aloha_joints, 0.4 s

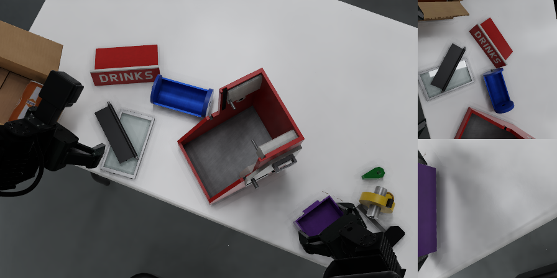R joints -10 -16 30 -90 -156 -45 -49, 405 -104 12, 24 43 -87, -87 49 0, 92. L joints 18 41 28 -132 67 83 16, 334 374 220, 49 -8 -87, -16 -99 0, 107. Camera 217 66 1075, 23 11 -97, 42 -91 0
[0.320, 0.724, 0.488, -2.297, 1.174, 1.457, 0.283, 1.00, -0.173, -0.285, 0.518, -1.567, -2.726, -0.784, -0.849, 0.86]

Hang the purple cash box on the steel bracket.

[0.320, 0.724, 0.488, -2.297, 1.174, 1.457, 0.283, 1.00, -0.166, -0.315, 0.523, -1.702, -2.704, -0.889, -0.910, 0.77]
